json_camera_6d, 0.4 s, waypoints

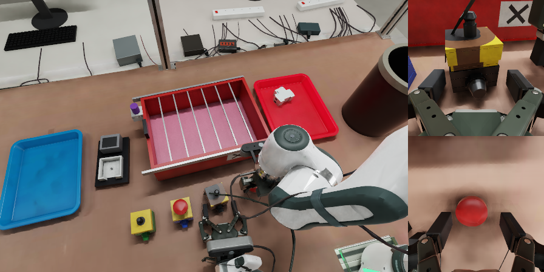R 186 180 778, 0 48 88, 98 -17 9, 70. L 51 231 756, -12 -71 69, 99 -11 6, 83. Camera 790, -1 -48 -88
{"right": {"position": [0.186, 0.180, 0.778], "rotation": [-0.196, -0.859, 0.474, 0.981, -0.172, 0.093], "gripper": 0.070}, "left": {"position": [0.051, 0.231, 0.756], "rotation": [-0.037, -0.692, -0.721, 0.992, -0.113, 0.058], "gripper": 0.083}}

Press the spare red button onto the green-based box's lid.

{"right": {"position": [0.178, 0.177, 0.787], "rotation": [-0.211, -0.856, 0.472, 0.977, -0.188, 0.097], "gripper": 0.070}, "left": {"position": [0.051, 0.231, 0.756], "rotation": [-0.037, -0.693, -0.720, 0.992, -0.114, 0.059], "gripper": 0.083}}
